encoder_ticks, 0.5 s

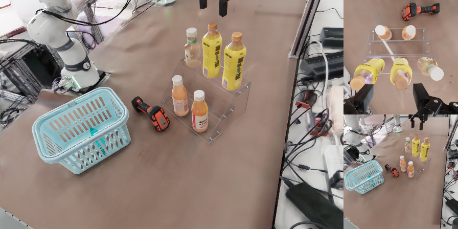R joints 5 27 -2 -60 1 87 122, 681 49 425, 1 1 -100, -89 46 0, 64. Camera 867 -620 748, -34 56 -76, 91 39 -12
2106,2350,2031,1370,2057,3033,3435,64

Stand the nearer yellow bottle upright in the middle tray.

2118,2363,2034,1379,2055,3032,3451,64
